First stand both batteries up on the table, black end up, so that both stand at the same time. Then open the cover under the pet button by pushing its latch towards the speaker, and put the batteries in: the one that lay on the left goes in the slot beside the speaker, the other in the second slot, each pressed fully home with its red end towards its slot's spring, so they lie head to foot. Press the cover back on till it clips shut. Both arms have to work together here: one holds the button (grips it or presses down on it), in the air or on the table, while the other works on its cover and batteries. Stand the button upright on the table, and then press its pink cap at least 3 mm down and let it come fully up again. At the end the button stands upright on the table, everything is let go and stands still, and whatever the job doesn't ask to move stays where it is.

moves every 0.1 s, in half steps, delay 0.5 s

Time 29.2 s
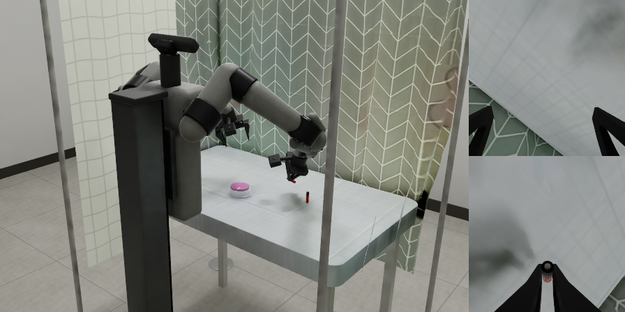C520 R552694709476587544493453588010e551615608 L504669743530595512405530502089e399620718

R496498473499528530500 L498510476500510513500
R494500471497528531500 L496518451502520524500
R497500474497524528500 L501520432503526523500e524490507
R497500477499522524500 L502516431507524515500e518486506
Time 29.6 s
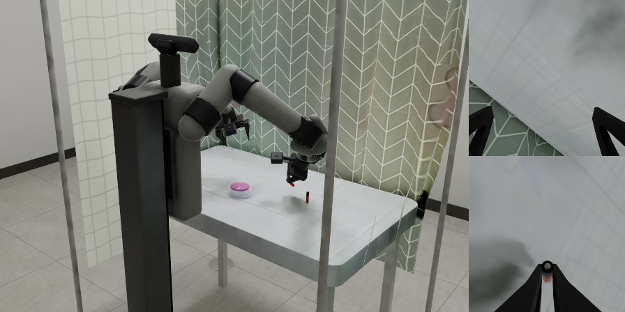C520 R551693703466580549523457587010e551614601 L504669743530595512405530502089e400620718

R495500481499518521500 L500512440510520512500
R495500481498518520500 L500514440515518509500
R495502481498520523500 L502520433517518504500
R495502481499518521500 L501522432514520504500e508490501
